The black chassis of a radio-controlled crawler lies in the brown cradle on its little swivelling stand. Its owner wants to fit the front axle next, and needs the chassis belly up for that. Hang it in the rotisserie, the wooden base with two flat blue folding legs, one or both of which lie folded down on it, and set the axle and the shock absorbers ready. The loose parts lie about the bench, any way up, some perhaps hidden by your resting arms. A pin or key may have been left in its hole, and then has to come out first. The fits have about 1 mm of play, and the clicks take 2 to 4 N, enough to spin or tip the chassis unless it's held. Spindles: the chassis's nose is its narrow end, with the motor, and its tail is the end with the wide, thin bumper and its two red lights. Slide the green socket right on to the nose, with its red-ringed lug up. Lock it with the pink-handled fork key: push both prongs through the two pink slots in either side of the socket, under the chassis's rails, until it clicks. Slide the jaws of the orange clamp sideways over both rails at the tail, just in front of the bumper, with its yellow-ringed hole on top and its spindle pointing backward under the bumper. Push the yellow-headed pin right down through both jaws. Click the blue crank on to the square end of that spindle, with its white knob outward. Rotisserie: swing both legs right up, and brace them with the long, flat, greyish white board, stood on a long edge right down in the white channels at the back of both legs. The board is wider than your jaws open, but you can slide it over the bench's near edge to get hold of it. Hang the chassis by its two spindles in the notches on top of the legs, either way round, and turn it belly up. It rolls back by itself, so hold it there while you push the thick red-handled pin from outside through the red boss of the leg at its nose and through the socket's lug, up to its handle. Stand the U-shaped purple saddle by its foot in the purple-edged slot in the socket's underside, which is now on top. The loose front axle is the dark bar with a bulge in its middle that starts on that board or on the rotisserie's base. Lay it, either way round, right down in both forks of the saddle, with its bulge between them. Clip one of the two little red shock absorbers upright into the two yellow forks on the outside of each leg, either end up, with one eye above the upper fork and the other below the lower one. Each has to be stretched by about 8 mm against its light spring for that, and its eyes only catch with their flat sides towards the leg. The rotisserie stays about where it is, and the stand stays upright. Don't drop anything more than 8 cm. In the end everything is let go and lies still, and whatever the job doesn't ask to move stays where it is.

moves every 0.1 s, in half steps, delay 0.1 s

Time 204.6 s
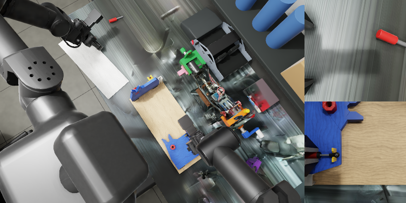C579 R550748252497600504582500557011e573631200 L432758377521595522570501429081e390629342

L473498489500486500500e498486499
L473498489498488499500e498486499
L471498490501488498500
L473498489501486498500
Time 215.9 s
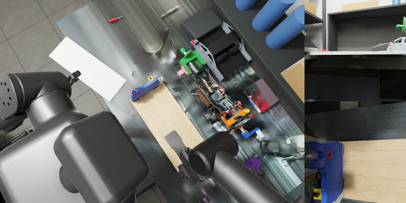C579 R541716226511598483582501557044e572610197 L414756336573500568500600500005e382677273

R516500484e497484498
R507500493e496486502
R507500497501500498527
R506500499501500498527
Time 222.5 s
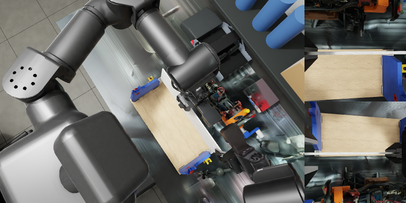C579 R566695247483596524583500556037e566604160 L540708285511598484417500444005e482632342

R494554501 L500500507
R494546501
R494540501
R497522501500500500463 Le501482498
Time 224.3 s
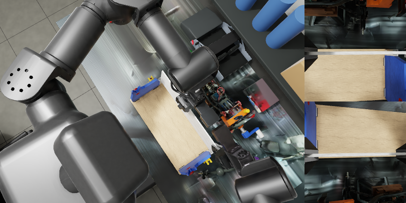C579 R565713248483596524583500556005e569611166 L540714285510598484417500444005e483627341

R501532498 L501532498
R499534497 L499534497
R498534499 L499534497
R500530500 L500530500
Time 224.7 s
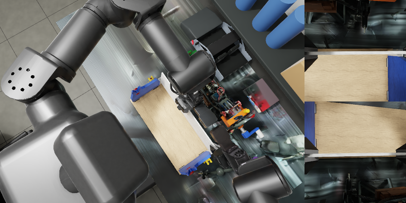C579 R565720248483596524583500556005e570614169 L540721285510598484417500444005e484631341

R500526500 L500526500
R499520497 L499520497
R499516497 L499516497
R500510500 L500510500
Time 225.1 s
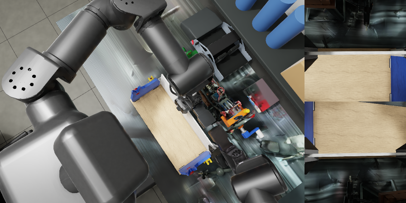C579 R565724248483596524583500556005e571616170 L540725285510598484417500444005e484633340

R500506500 L500506500
R501506498 L501506498
R499506497 L501506498
R499506497 L499506497
R498506499 L498506499
R498506499 L499506497
R499506497 L501506498
R499506497 L501506498
R501506498 L499506497
R498506499 L499506497
R498506499 L501506498
R499506497 L498506499
R499504497 L499504497
R498502499 L501502498
R498502499501500498524 L499502497501500498524
R501504498501500498524 L499502497501500498524
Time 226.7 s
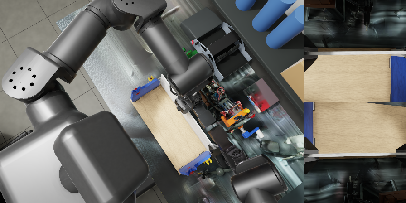C579 R565724248483596524583500556007e571616170 L540726285511598484417500444007e484634340

R498502496500498500518 L497502498500500500518
R498500499500500500505 L497502501500500500505
L496502499
hold
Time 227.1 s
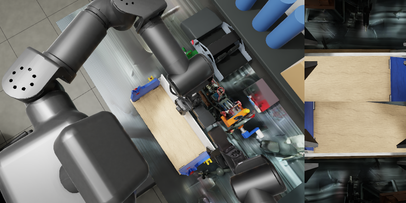C579 R565725248484596524583500556027e571616170 L540726285511598484417501444028e484633340

hold
R502480497 L495484504
R506464492 L493466507
R509446501499502497500 L489456519499498502500
R507436512499504497500 L481458528497496505500
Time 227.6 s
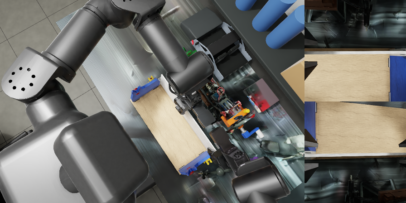C579 R566720247483596524583500556028e570614168 L539721286511598484418500443028e482631342

R502428536502506494522 L465470551497492512510
R498428549501510491522 L453480569495488518510
R494428559501508491537 L442488586494486520507
R496430560500508493526 L434488593493484522500e428490538
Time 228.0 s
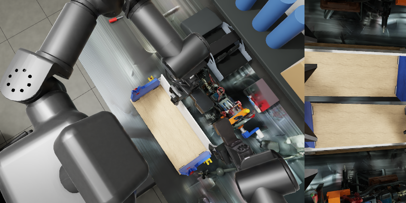C579 R565707253488596524587498550051e570607171 L531716297501598480422489439037e474626347

R501438566500508493537 L433488595491484523500e427492533
R504446573501506491526 L432488594491484523500
R505464581502502497528 L433490595493482524500
R508480585503498499516 L433490595493482524500
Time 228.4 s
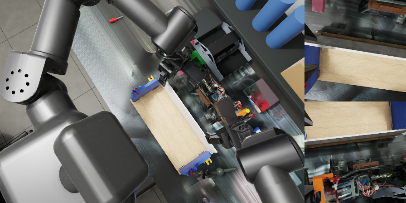C579 R565695266493597524589495545094e570602183 L516713315487595473432471432038e460623354

R510504584503496502509 L433490595491484523500
R510520582504492505500 L432490596494482523500
R513534577503490507500 L431494598495480521500e447506510
R515540573502490508500 L432498596497478519500e448512508
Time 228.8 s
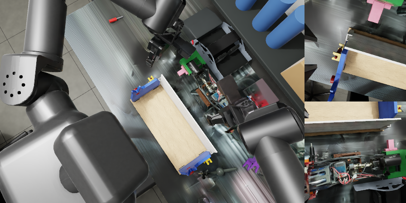C579 R567696284490596527587495549106e570603197 L502710335474590465447457427038e449620356

R515546571502490508500 L429510590502474516500
R514546568503492507500 L429516590505472513500
R510538553501494506500 L430526588510468507500
R509528540502494504500 L432536589515464503500
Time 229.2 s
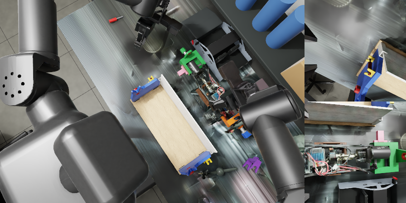C579 R570704298483595528583499555106e569610210 L488712353472588461466453418038e439622357

R505516521 L432542587519462501500
R502508504 L432548582523460499500e438536494
L433550578524460497500e440538493
L433550578524460497500
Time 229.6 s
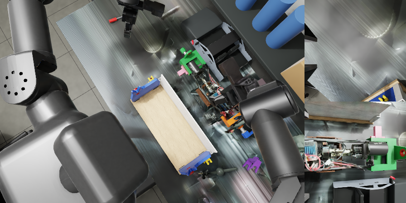C579 R571707302481594528582499557106e569613214 L475721372483594470490468406038e427627357

L433548578521458497500
L432548579521458497500
L431550581524460497500
L432550579524460497500
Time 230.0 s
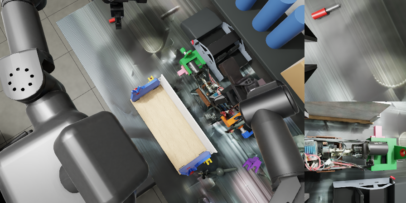C579 R571707302481594528582499557106e569613214 L462731388493598483518484403038e419631355

L438542569521466497500
L445536559517470500500
L459526542511478498500
L470520530508486498500
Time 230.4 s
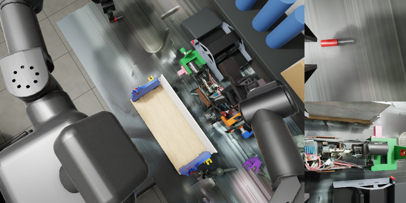C579 R571707302481594528582499557106e569613214 L451739402498600496540497408038e416634354

L485510514504492501500
L492504504
hold
hold
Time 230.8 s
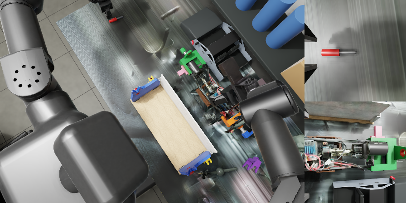C579 R571707302481594528582499557106e569613214 L449741405498600499545500411038e416635354

hold
R497512505
R494524508
R492534509 L500512500
R493538510 L500524500
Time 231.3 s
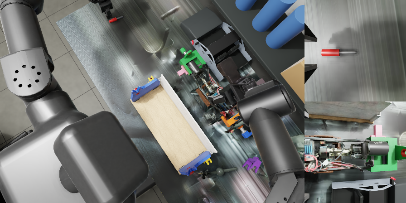C579 R570710303481594528582499557106e568615216 L449741405498600499545500411038e417635354

R493540510 L498534499
R492540509 L496540499
R492538509 L496540499
R490538510 L496540499
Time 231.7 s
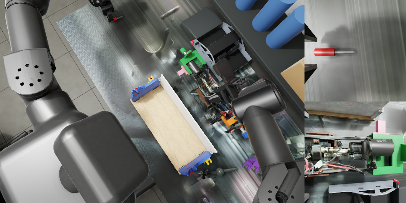C579 R569718305481594528582499557106e567621219 L449748405499600499545500411038e420638355

R493536510 L496536499
R494534508 L494534498
R497518505499502502460 L496520499499500502462
R499506502499500502460e501514498 L496506499499500502462
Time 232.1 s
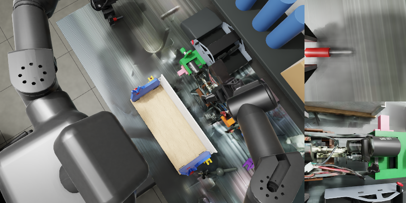C579 R567724307481594528582500557102e566625222 L449755405498600499545500411032e424641355

R502500501500500500460e502510494 L499500502500500500476
R500500500500502500460 L497500501500500500485
R501500498500502500460 L497500501502500501485
R501500498500500500460 L497500501502500501485
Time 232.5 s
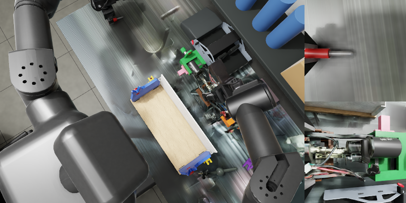C579 R567725307481594527582500557076e566627222 L449755405498600499545500411016e424641355

R501500498500500500460
hold
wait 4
R501494498 L500482500
R501490498 L500464500
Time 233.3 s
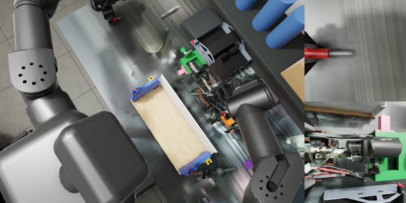C579 R567725307481594528582500557076e566627222 L448755405497600499545500411016e424641355

R502482501 L508460496499506502490
R502474504 L517464490499512504490
R503458509 L527474475499522509490
R504442515 L530484463497530515490
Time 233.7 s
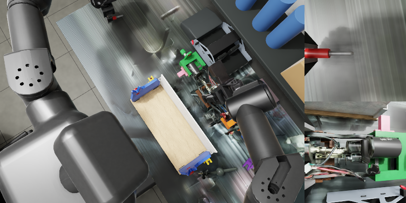C579 R567724305480595526582502557076e567626221 L449748403495600498541501409016e421638355

R505420518506500499490 L540488452495538518490
R504406519506500499490e507458483 L545486448494542520490
R495404514507500497490e506458477 L546486447494542520490
R486410510508500498490 L543488447495542521490
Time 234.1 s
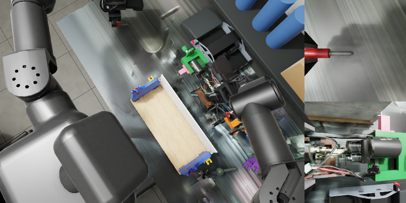C579 R567714304480595524583503556076e567620219 L455745395481598499517502402016e425636356

R464430492507498500490 L543488447495542521490e541504504
R455446481506498499490 L542486446495542521490e545504501
R439466466 L541488443494542520490
R431474463506498499490 L540488445494542520490
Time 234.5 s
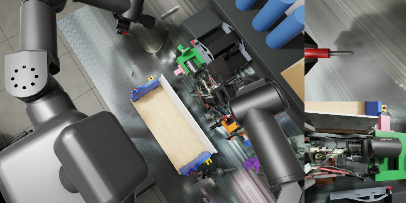C579 R561704300481595525583502556076e569614213 L463742385466594504487499401016e434636357

R426478459506498499490 L534486443490542518490
R426478459506496499490 L529484440487542515490
R426478459506496499490 L515480435478540507490
R428480461 L504480430471536500490
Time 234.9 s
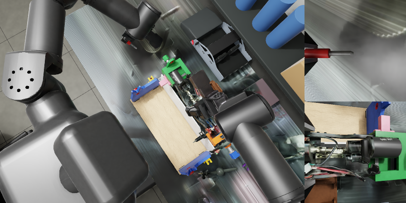C579 R544703287481595525583501556076e571612204 L470738370456589508456486411016e443632357

R428482461 L484478434466526494490
R427484458 L476480435461522490490
R425486457e500488486 L474480439460518487490
R427488458e500488490 L473480436460518487490
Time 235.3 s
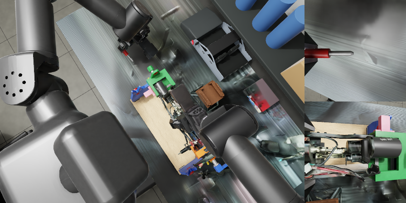C579 R529702276481595526583501556076e572613200 L468734356461592492439467428016e433626357

R438498463 L474480442465516488490
R445512467 L477482445466514489490
R460530480 L484486460474510492490
R472544488 L487492472483508493490e457518488
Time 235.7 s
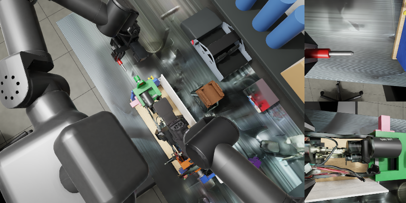C579 R518705267482595527582500557076e572614199 L463731344466590472428456446016e418626355

R484544499 L495496487491504496490e476514493
R484538502 L497500493
R491518506
R496500509
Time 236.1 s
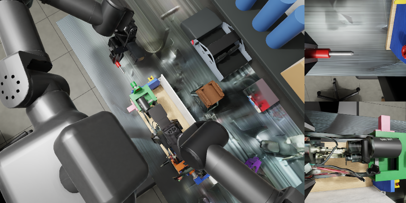C579 R515714265482595526582500557076e573620200 L462730342468589468426455450016e413628354

R497492512
R497492512
R498492511
R498492511
R498492511
R498492511
R498492511
R499492509
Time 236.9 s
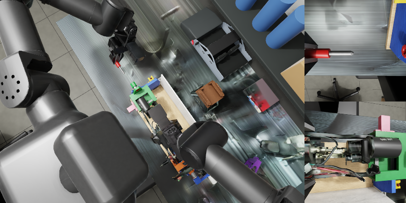C579 R514714265481595526582500557076e573621200 L462730341468589468426455450016e413628354

R500494507
R499496504
hold
hold
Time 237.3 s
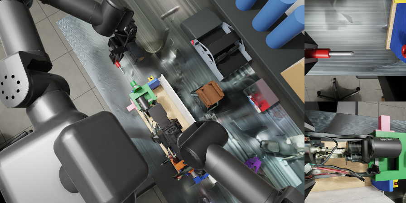C579 R515714266481594527582500557076e573621200 L462730341468589468426455450016e413628354

R498502506
R497506508
R498514506
R499522502
R499524497
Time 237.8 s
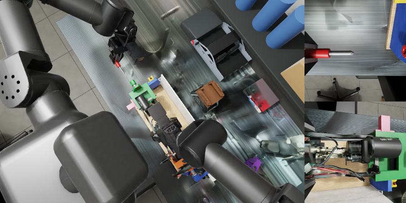C579 R514715267481594528582499557076e573622202 L462730341468589468426455450016e413628354

R499522497
R498518499
R497518501
R498518499
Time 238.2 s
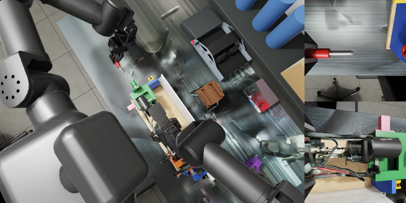C579 R514719267481594528582499557076e573624202 L462730341468589468426455450016e413628354

R498516499
R497514498
R498512499
R498512499
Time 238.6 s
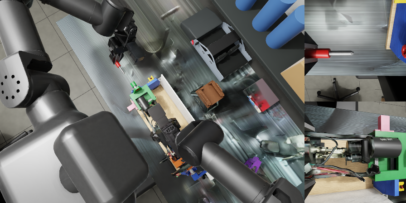C579 R514721267481594528582499557076e573626203 L462730341468589468426455450016e413628354

R498512499
R498510499
R498510499
R498512499
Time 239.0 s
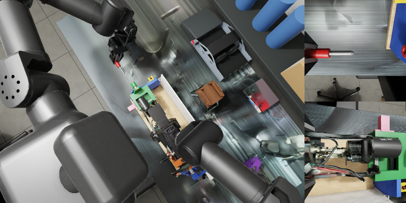C579 R514723267482594528582499557076e572627203 L462730341468589468426455450016e413628354

R498512499
R498510499
R498512499
R498512499
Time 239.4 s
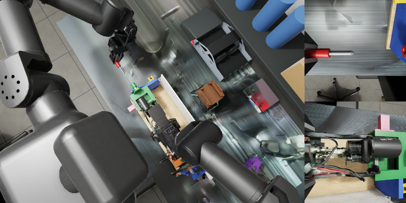C579 R514725267481594528582499557076e572628203 L462730341468589468426455450016e413628354

R498512499
R498510499
R498506499
R498504499
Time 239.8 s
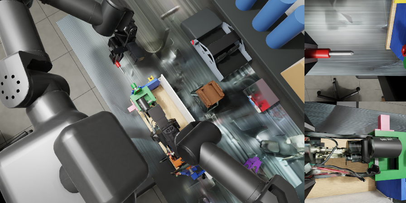C579 R514726267481594528582499557076e572629203 L462730341468589468426455450016e413628354

hold
hold
R498502499500500500531
R498502499500500500531
R501504496500498500527
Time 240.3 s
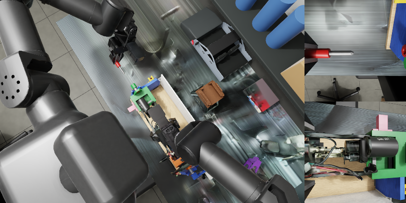C579 R514726268481594528582499557079e572629203 L462730341468589468426455450016e413628354

R502508489497498501510
R502508487
R503510488
R503510488
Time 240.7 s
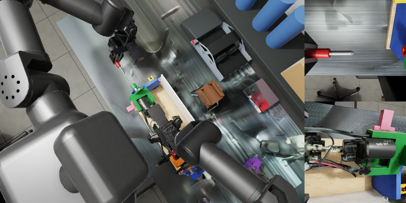C579 R513725269480594529582499558107e572629203 L462730341468589468426455450016e413628354

R503510488
R507492483
R510472478
R515450478
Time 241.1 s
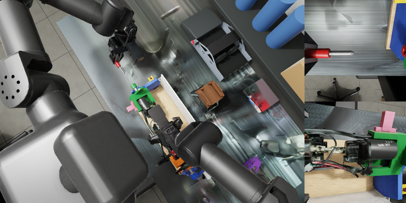C579 R514724267480594528582500557107e573627202 L462730341468589468426455450016e413628354

R517438478
R527440482497498498500
R535444485493496496500
R554460495487492494478
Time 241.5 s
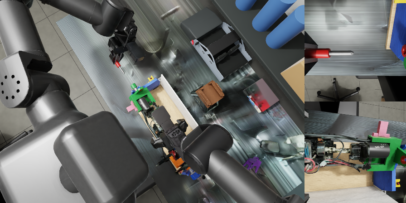C579 R517712263480594526581501558107e573618197 L462730341468589468426455450016e413628354

R572474505483488493478
R598480513475486490461
R609478514471482490474
R617480512469482489467
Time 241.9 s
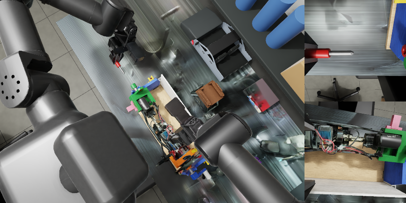C579 R530706264481597513575506565078e572610198 L462730341468589468426455450016e413628354

R618484505468484490479
R610488488471490497488
R603492473473496504500
R588502449477506513500 L512500486
